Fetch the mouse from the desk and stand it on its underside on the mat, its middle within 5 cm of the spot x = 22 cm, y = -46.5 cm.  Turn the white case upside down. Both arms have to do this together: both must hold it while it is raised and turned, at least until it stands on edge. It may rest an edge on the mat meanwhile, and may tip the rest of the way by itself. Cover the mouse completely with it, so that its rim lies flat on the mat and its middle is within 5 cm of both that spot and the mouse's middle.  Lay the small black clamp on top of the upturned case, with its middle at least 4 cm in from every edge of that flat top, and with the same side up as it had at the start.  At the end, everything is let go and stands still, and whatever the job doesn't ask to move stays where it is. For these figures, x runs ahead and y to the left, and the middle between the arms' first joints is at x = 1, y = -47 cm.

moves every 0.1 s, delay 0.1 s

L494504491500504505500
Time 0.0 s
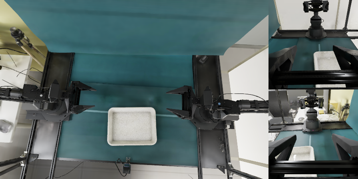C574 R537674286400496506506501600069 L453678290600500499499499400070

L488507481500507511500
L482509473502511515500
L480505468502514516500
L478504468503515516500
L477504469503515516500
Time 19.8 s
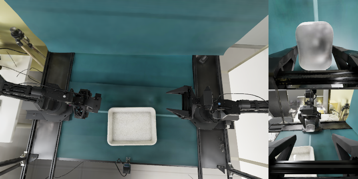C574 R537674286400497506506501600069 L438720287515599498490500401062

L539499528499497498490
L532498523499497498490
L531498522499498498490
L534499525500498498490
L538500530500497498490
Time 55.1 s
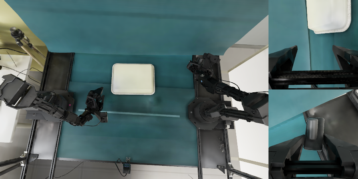C574 R600726358525563573592507462034 L454721308543540581497590457068

R466490497500494500490
R461491496500493500490
R454491495500491499490
R463493496500493499490
R463495496500493499490
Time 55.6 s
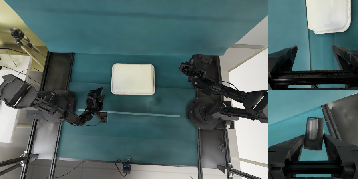C574 R585722355518564575595507471034 L454721308543540581497590457068

R461496495500492499490
R454496492500490499490
R462497494500492499490
R463498494500493498490
R460499494500493498490
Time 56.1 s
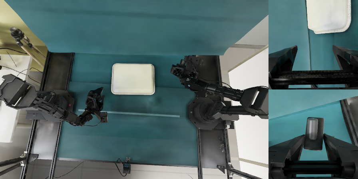C574 R572721352512564576598506480034 L454721308543540581497590457068

R453498492500491498490
R462499493500492499490
R462499493500492499490
R458499493500492499490
R453500491500491498490
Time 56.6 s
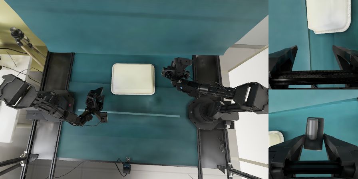C574 R556720349505564576599504490034 L454721308543540581497590457068

R461500493500492499490
R461500493500492499490
R458501492500492499490
R452501490500491499490
R461501491500493499490
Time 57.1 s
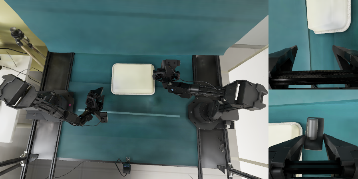C574 R540720346498565576600502502034 L454721308543540581497590457068

R461502492500493500490
R457503493500492500490
R452503491500490499490
R460501492501492500490
R460503492501494500490
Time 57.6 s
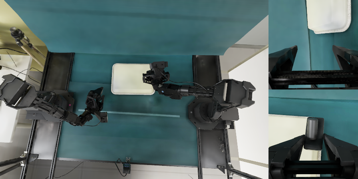C574 R526722343491566575599500512034 L454721308543540581497590457068

R457505493500494500490
R453506492500494500490
R461504493500495501490
R465507494501497501490
R467511495
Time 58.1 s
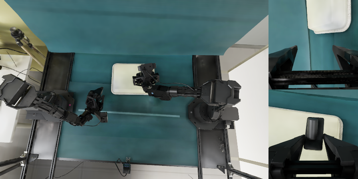C574 R511725341488566574599499517034 L454721308543540581497590457068

R468511495
R472509495
R475506496
R479504497
R482502497
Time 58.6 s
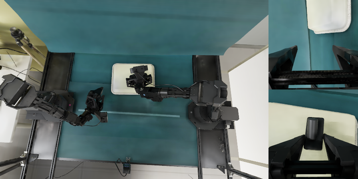C574 R503729340488566574598498517034 L454721308543540581497590457068

R486502497
R488504497
R489505497
R488505497501498502490
R487504497501498503490
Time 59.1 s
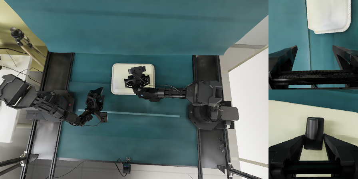C574 R501733340489566574599498517034 L454721308543540581497590457068

R489501498501498503490
R490498498
R490497498
R491498497
R491497497
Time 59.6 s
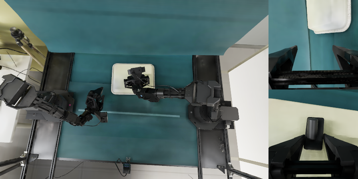C574 R500733340488566574598499517034 L454721308543540581497590457068

R493498498
R495498499
R498500500
hold
hold
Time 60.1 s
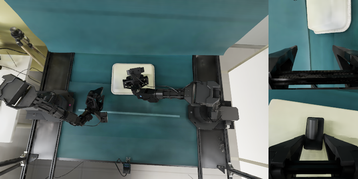C574 R498733340486565574598500519034 L454721308543540581497590457068

hold
R500503500
R500506500
R500507500
R500505499
R501504500500500499536
R501502499500500499536
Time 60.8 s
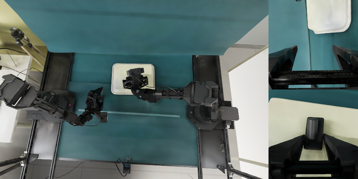C574 R498735340486565575598500518041 L454721308543540581497590457068

R501502500500500499527
R501501500500500499508
hold
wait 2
R502489495
R503477491
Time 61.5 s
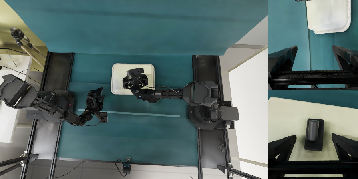C574 R499735340487565575598499518068 L454721308543540581497590457068

R504458484
R505444480500500503500
R516449483500500504500
R527461488500500503500
R533473493
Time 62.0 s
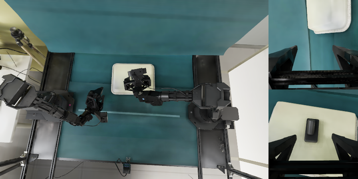C574 R503719333486565575598499519068 L454721308543540581497590457068

R538481495
R538484496
R537486496
R526491498
R522494498
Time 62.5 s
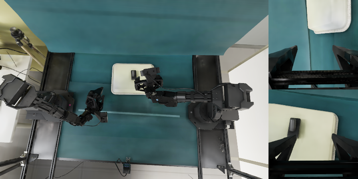C574 R517712331486565575598500518068 L454721308543540581497590457068

R521496498
R520495498
R517496498
R515497498
R513498498
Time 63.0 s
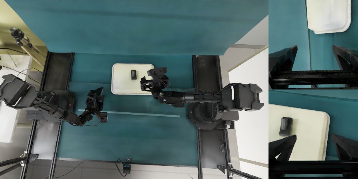C574 R524710330486565575598500518068 L454721308543540581497590457068

R511499498
R511499499
R511499499
R510500499
R507501499
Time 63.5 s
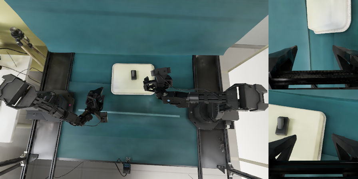C574 R528709329486565575598500518068 L454721308543540581497590457068

R505501499
R504501500
R503501499
R503502499
R503503499
